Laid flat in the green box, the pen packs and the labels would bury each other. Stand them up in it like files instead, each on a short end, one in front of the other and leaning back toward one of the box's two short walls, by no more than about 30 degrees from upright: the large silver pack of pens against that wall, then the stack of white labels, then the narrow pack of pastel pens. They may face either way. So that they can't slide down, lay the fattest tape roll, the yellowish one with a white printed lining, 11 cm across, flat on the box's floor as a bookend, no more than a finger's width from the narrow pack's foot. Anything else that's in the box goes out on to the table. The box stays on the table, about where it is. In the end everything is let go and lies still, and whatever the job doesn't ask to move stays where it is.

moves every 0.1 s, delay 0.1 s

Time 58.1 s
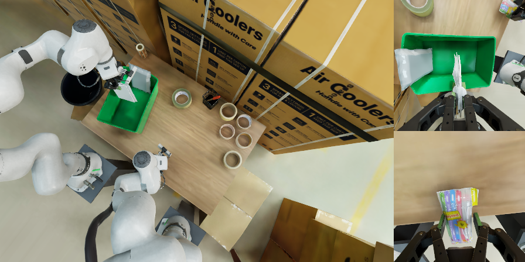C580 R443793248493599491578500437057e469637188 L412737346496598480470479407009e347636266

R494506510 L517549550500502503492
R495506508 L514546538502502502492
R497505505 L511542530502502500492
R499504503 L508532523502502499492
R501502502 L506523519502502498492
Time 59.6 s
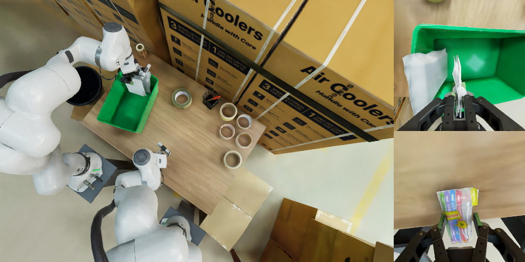C580 R442795251492599492576500435057e471638193 L417760360492598480469478407009e378642276

R501498498 L500499497
R501499498 L499499498
R501499497 L499500498
R501500497 L498501498
R500500497 L498501497
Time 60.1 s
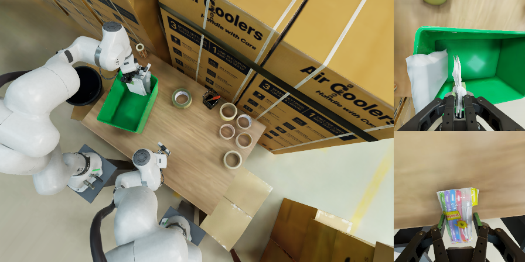C580 R442794251493599492576501435057e470638192 L417760360493598480469479407009e377642276

L498501497
L499501498
hold
hold
hold
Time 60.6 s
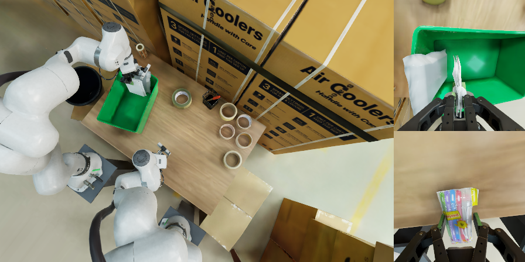C580 R442794251493599492576500435057e470638192 L417760360493598479469478407009e377642276

hold
R499505499 L500504502
R498509497 L501508503
R497514496 L501513505
R496519497 L502518507499500501492
R495520499 L502522509
R495520500 L502524510
R494517501 L503522511
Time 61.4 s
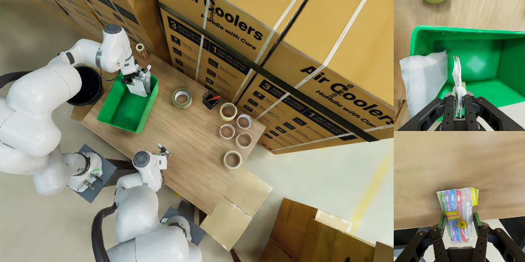C580 R442797249494599492577499437057e471639194 L417763360494598479469478407009e378643277

R494513502 L503518510
R494510503501501501529 L503513509
R495508504501501500529 L503509509
R495507504501501500529 L503505509499500501514
R495506503500501501521 L503504509499500501511
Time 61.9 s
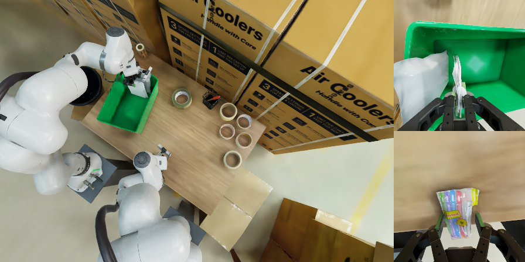C580 R442799249494599492577499437069e471640197 L417768360493598479469478407009e381645278

R496494503500501501513 L503503509499500501510
R498482504 L503502508
R501464508 L502499506
R506448510 L502495504
R515432518 L501485502
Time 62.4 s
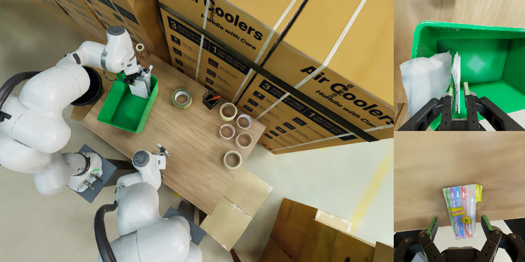C580 R440796251492599492575501434085e470639193 L418769363493598480469478407019e383646279

R522422524 L501476502
R529417529 L507469497500500500500
R533417530 L512464492
R539420528 L525467478503500499500
R543423525500497501500 L536471465504500499500
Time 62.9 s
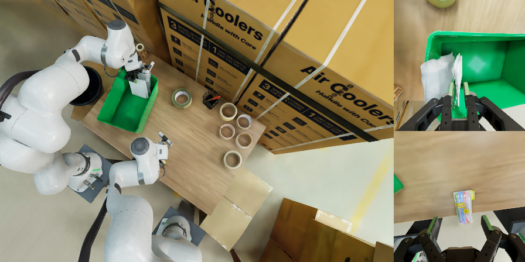C580 R448772262494600493575500434085e468635176 L422762365494598480468479408019e382645278

R551431518500496500500 L549480449507500498500
R557437511500496500500 L556488438509500497500
R566449499501495499500 L557495431511500495500
R572459489501495498500 L555498426512500494500
R575473475501494498500 L548500423513499493540
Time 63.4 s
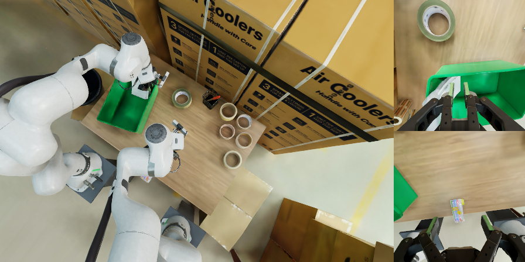C580 R468750271495600496575501434085e468634166 L444757349498599489464489407019e378641271

R576483466501494498500 L543500421514499492540
R575494456502494498500 L536501417514500491538
R573501449503494497500 L530501414515500490530
R571504446504493496500 L521503411515501489521
R570505446505493496500 L514504409516501488513
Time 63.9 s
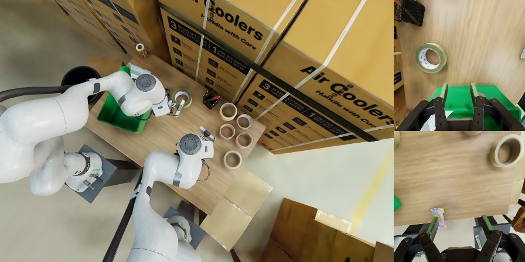C580 R501747260498600498577500436085e467635157 L465758319506599510462512408055e370637263

R568501450506493495500 L503505409515501487505
R567497454507493495500 L495506410515501487500
R560489462507493495500 L485507414514501487500
R553484469507493495500 L479508417514502487500
R540481479506493496500 L471509421514502486500
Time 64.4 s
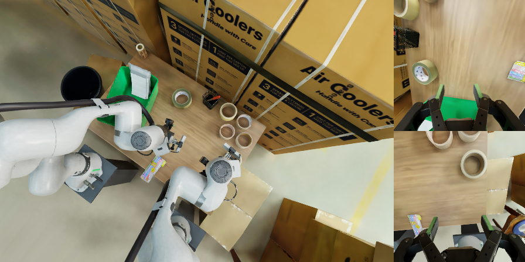C580 R525747247502600503579500439085e466636150 L469762292517594530461534415060e363635258

R531480485505493496500 L465510425514502486500
R517485491503494497500 L457512427515502485500
R509488495502495498500 L451514429517502486500
R503492497501496499500 L444515434520502485500
R501494497501496499500 L441516435522502484500
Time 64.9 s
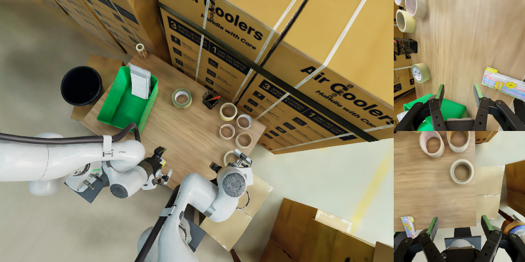C580 R534743243505600508581501441085e464637147 L458769263531583547463556426060e357634251

R501494497501496499500 L438518438523503483500
R501494496501496499500 L438520441524505482500
R501495497501497499500 L440526446525506481500
R500496497 L442533450526506481500
R498499497 L448542456527505482500
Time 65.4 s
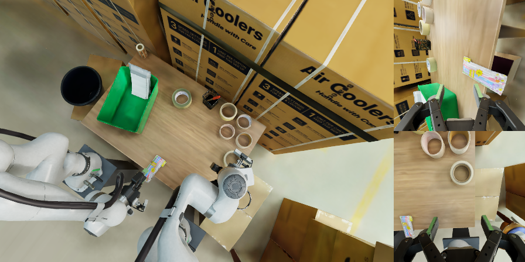C580 R535741243506599509582500443085e464637147 L436775241548557567473582450060e361637239

R497501498 L454549459528504482500e628584413
R496502498 L467555468528502483500e618606405
R496502498 L474562478528501485500e597624402
R497502499 L483564493526501488500
R498501500 L492560506524501489500
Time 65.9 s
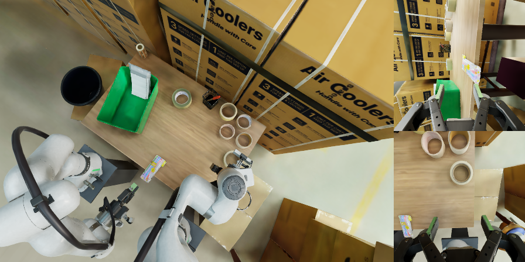C580 R535741242506599509583500444085e463638146 L424785226561521576491598480060e392657216

L504544513517502490500
L515527512511502491500
L517511505505503493500
L515500499502503494500
L511494495500504495500
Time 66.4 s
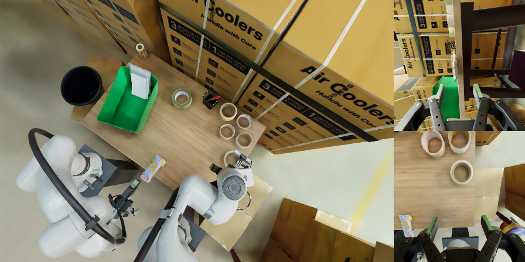C580 R535741242506599509583500444085e463638146 L423801232560503580496600500060e405684201

L508493494499505495500
L507493496500505496500
L507493496500505496500
L505494497500504497500
L503495498500503497500
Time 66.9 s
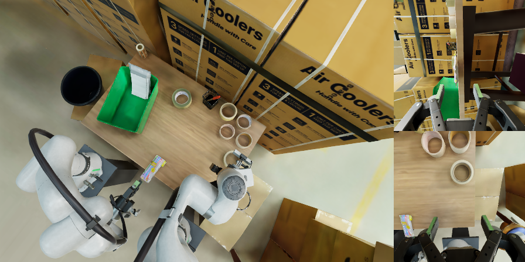C580 R535741242506599509583500444085e463638146 L424800231562502579498600500060e405685200

L502496500
L502497501
L501498502
L501498502
L500498502
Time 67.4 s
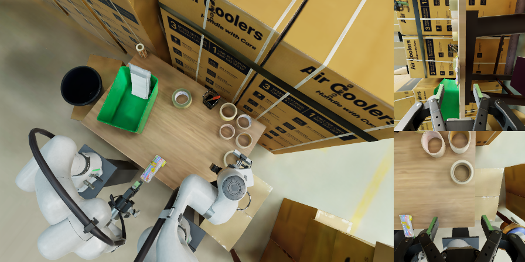C580 R535741242506599509583500444085e463638146 L425799230564500577500600500060e404685199

hold
hold
hold
hold
L499502500
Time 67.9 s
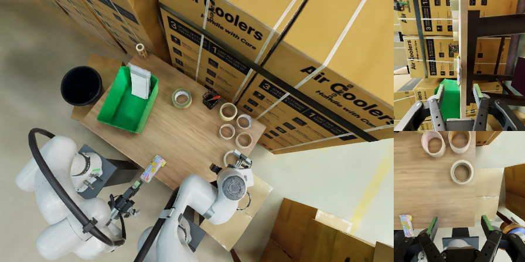C580 R535741242506599509583500444085e463638146 L425798230564499577501600500060e404684199

L499502500
L503502504499499501490
L507502508499498501490
L513502515499497501493
L519503520499495501500
L520503522499495502500
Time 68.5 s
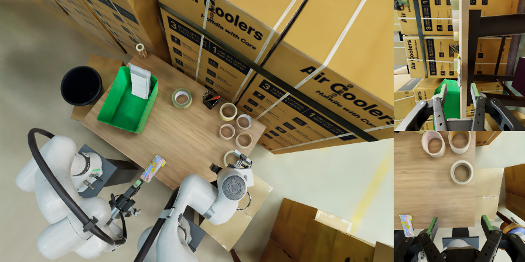C580 R535741242506599509583500444085e463638146 L427798232563499578501600500050e404684201

L519504521499494502500
L515503515500496503500
L511503510500497503500
L506503504500499503500
L503503501500499503500
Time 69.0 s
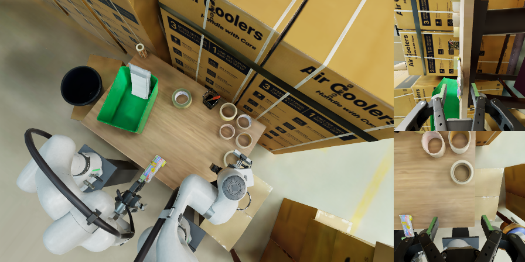C580 R535741242506599509583500444085e463638146 L433798239559499581503600499050e408683205

L502504499500500504460
L502504499500500504460
L502503500500500503460
L502503500500500503462
L502502500500500503471
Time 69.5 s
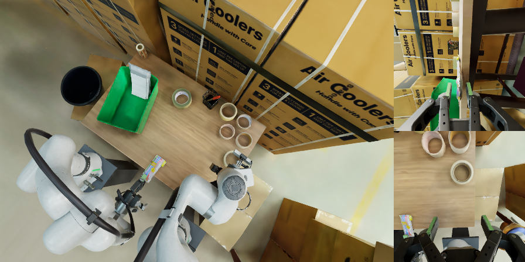C580 R535741242506599509583500444085e463638146 L433799239559500581502600499025e408683205

L502501500500500502480
L501500501500500501489
hold
hold
hold
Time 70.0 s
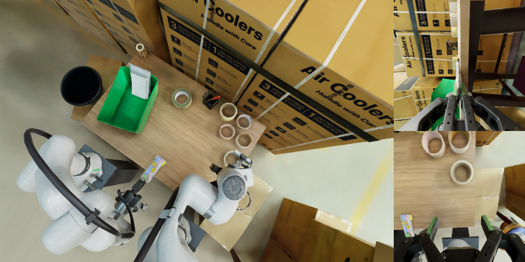C580 R535741242506599509583500444085e463638146 L433799239559501581500600499004e407682205

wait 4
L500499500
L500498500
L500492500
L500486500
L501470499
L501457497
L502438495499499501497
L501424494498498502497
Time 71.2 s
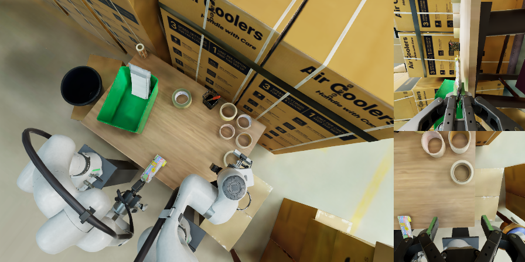C580 R535741242506599509583500444085e463638146 L435791238560501580499600499004e403672210

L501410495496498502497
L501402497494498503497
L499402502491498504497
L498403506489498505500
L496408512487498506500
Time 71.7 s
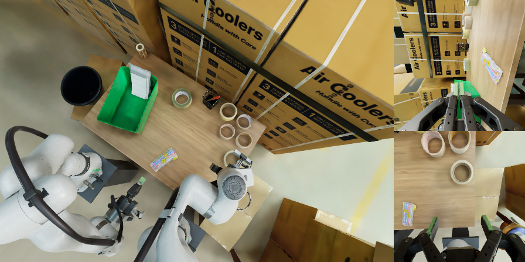C580 R535741242506599509583500444085e463638146 L437765236558508581496600494001e386650223

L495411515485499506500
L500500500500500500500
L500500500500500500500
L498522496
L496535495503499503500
